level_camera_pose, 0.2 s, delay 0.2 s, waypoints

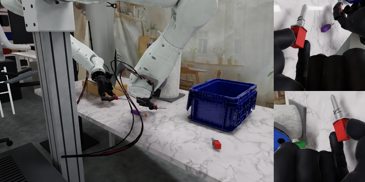R 74 337 858, 52 85 9, 17 0 -99, 15, tips -10 -145 193, -1 -159 184, -30 -138 94, -13 -136 83, 2 -128 80. L -124 329 976, 66 74 8, 15 -2 -99, 16, tips -27 155 182, -18 166 177, -29 139 86, -18 136 76, 1 130 70. Camera 371, 0 29 96, 100 0 0
R518584464552585509517500401015t500500500i500500500m500500500r500500500l500500500 L469582494566574508515498401016t500500500i500500500m500500500r500500500l500500500

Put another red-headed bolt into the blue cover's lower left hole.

R518581464551585510518501402000 L483572493564575516549475416000
